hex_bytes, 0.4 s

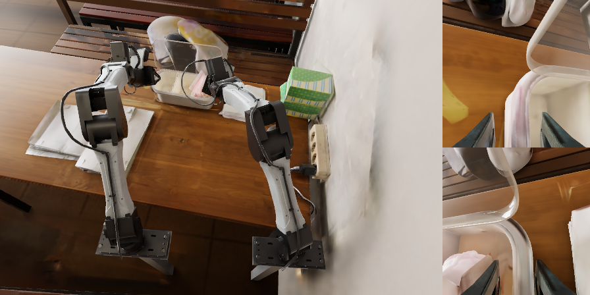R -6 757 730, -12 70 70, 93 33 -16, 31. L -249 751 769, 37 69 63, 92 -36 -16, 40. Camera 823, 2 86 52, 100 -3 0

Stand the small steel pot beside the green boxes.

9907D04E68017C37D1ADB8549F55EE7FD80083497A
